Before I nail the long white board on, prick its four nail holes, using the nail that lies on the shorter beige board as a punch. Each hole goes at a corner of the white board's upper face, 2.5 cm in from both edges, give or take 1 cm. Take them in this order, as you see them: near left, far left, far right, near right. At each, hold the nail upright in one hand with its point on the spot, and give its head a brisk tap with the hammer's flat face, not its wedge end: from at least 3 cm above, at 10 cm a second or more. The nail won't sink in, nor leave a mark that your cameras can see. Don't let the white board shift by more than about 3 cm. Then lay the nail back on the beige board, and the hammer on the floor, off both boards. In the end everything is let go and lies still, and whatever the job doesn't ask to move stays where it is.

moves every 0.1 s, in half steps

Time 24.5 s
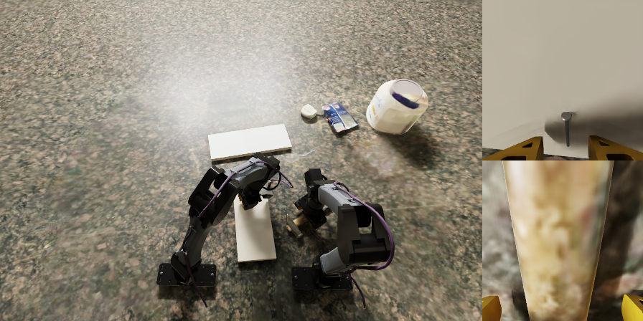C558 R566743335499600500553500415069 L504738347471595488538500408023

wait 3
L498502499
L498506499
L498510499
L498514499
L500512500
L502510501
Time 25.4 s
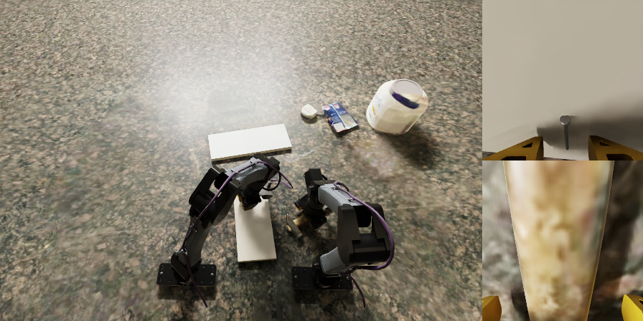C558 R567743335500600500553500415069 L504738347470595487538500408023

L502508501
L502508501
L502508501
L502508501
L502508501
L502508501
R500500500499500502460 L502508501500498500478
R500500500499500502460 L502508501500498500478
R500500500500500500460 L503508499499498497493
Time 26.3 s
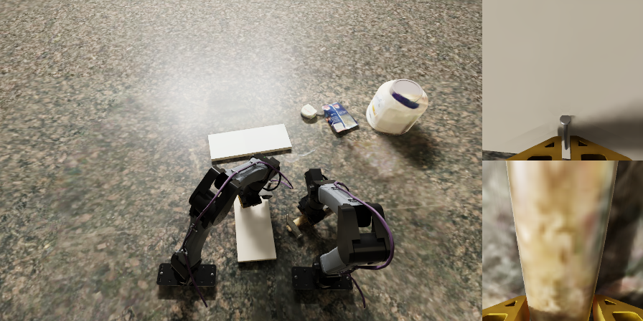C558 R567743335500600500553500415033 L504738347469594488538500408001

R498500499500498500467 L502508501
R498500499500498500468 L502508501
R498500499500500500468 L502508501
R498478499 L502486501
R497456501 L502466501
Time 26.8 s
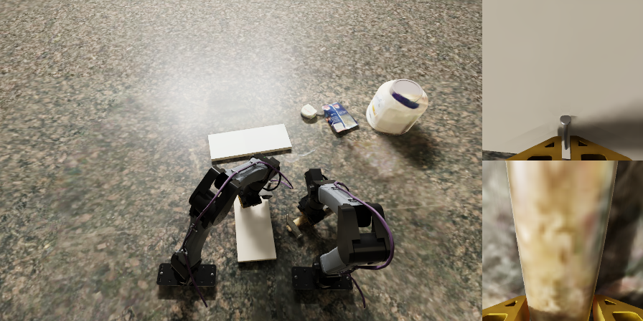C558 R567743335500600499553500415033 L504738347469594488538500408000

R490414508502500501490 L498444506507494493500
R484372518507500504490 L496420509516488486500
R475360531517500511490 L496410514522484481500
R468370527524502515490 L493402515525482476500
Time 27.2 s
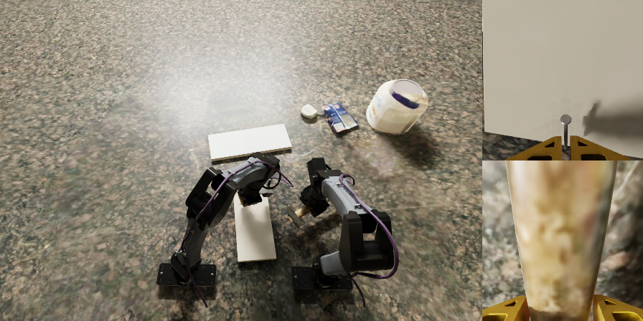C558 R567729341500600505553504415033 L504734348473596492541504409000

R462390514521502519490 L489410517525480476500
R453402515521502523490 L488424518525480476500
R443400530526502526490 L490432522527480477500
R437396545531502529490 L491432525528480475500
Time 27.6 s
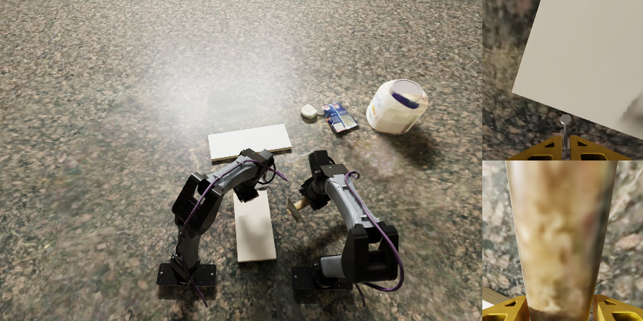C558 R564718344496599513553513416033 L501726349480598499550509414001

R432396554535502530490 L489432531529480473500
R429398559537504531490 L487432535530480472500
R425400561539504532490 L486434536530480472500
R422400569540504533490 L487438539531482470500
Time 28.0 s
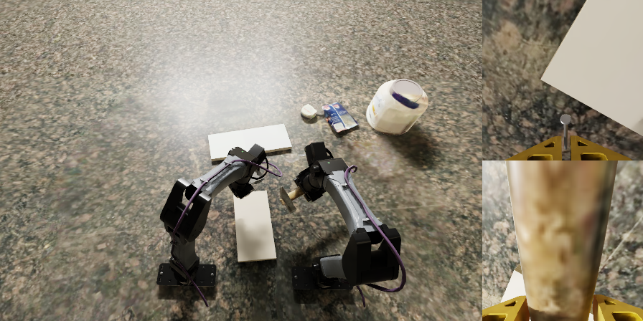C558 R557710350490597522551524417033 L498722353487599508558514420001

R420398579544502535490 L488440540531482470500
R416396589548502536490 L487442542531482470500
R413400598550502537490 L488444545534484470500
R411404602550502537490 L488446545534484470500
